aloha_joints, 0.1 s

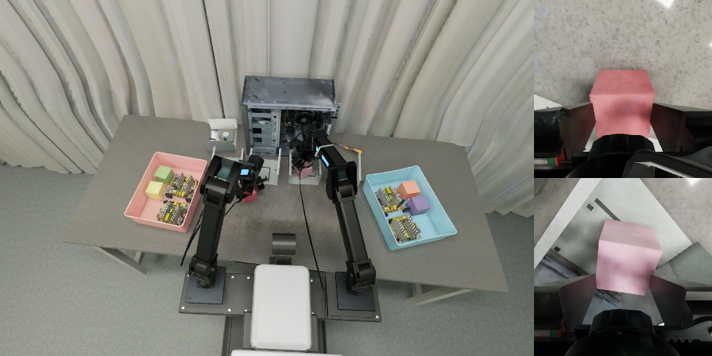R joints 14 160 138 -57 -5 -29, 543 -94 62, 16 15 -98, -69 73 0, 56. L joints -18 130 74 -25 -7 -44, 395 146 46, 17 9 -98, -44 90 0, 53. Camera -188 37 1146, 51 2 -86, 4 -100 0
[-0.314, 2.265, 1.285, -0.443, -0.123, -0.761, 0.63, 0.250, 2.793, 2.403, -0.990, -0.088, -0.499, 0.67]

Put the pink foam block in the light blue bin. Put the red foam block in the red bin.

[-0.314, 2.265, 1.285, -0.443, -0.123, -0.761, 0.15, 0.250, 2.800, 2.418, -1.004, -0.089, -0.499, 0.18]
